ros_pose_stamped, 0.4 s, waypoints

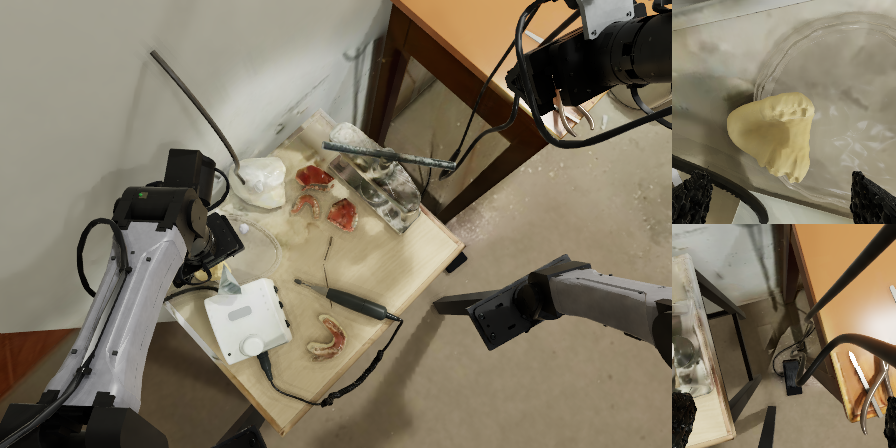R 282 -354 313, 49 -1 -87, 1 -100 2, 94. L 315 149 62, -4 13 -99, 10 -99 -13, 70. Camera 145 2 775, 17 -9 -98, -46 -89 0
right_pose: {position: {x: 0.2824, y: -0.3538, z: 0.3133}, orientation: {x: 0.968, y: 0.007, z: 0.252, w: 0.007}}
right_gripper: {position: 0.0940}
left_pose: {position: {x: 0.3154, y: 0.1494, z: 0.0616}, orientation: {x: -0.996, y: -0.051, z: 0.018, w: 0.064}}
left_gripper: {position: 0.0704}

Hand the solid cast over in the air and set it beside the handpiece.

right_pose: {position: {x: 0.2822, y: -0.3538, z: 0.3134}, orientation: {x: 0.968, y: 0.007, z: 0.252, w: 0.007}}
left_pose: {position: {x: 0.3216, y: 0.1567, z: 0.0544}, orientation: {x: -0.995, y: -0.062, z: 0.008, w: 0.074}}
left_gripper: {position: 0.0714}
